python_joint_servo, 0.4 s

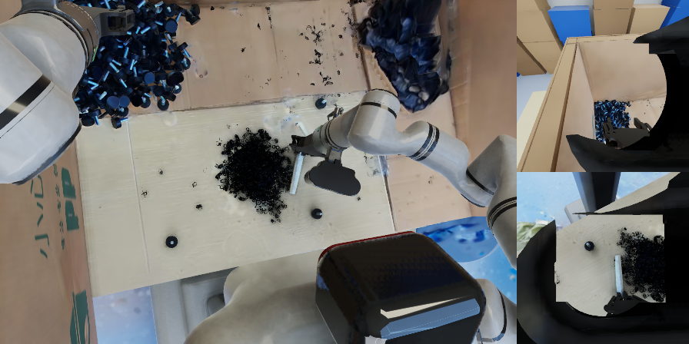R joints 37 105 -128 -89 -136 -88 81, 266 -150 11, 0 0 -100, 43 90 0, 8. L joints -85 -24 -26 -109 79 -53 -49, 427 223 372, 56 -9 -82, -14 -99 1, 62. Camera 178 178 857, 6 -25 -97, -16 -96 24
right.servo_j([0.644, 1.824, -2.236, -1.548, -2.369, -1.540, 1.417])
right.gripper.move(0.008)
left.servo_j([-1.481, -0.417, -0.452, -1.906, 1.379, -0.922, -0.859])
left.gripper.move(0.062)

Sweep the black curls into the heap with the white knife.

right.servo_j([0.586, 1.729, -2.210, -1.679, -2.327, -1.584, 1.391])
right.gripper.move(0.000)
